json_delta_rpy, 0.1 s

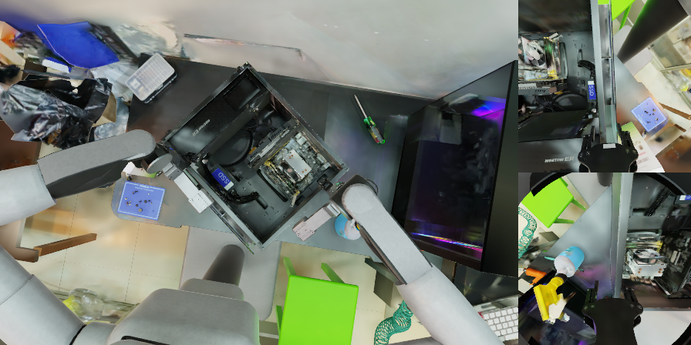R 366 -285 183, 6 -8 -99, 63 77 -2, 52. L 368 134 174, -3 -6 -100, -77 64 -1, 54. Camera 338 -84 1028, 6 1 -100, 16 -99 0

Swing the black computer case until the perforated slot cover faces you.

{"right": {"position": {"x": -11.9, "y": 4.7, "z": 0.3}, "rotation": {"roll": 0.2, "pitch": 0.6, "yaw": -1.7}, "grip": 0.69}, "left": {"position": {"x": 8.3, "y": 1.6, "z": -0.1}, "rotation": {"roll": 0.3, "pitch": -0.5, "yaw": -2.0}, "grip": 0.76}}
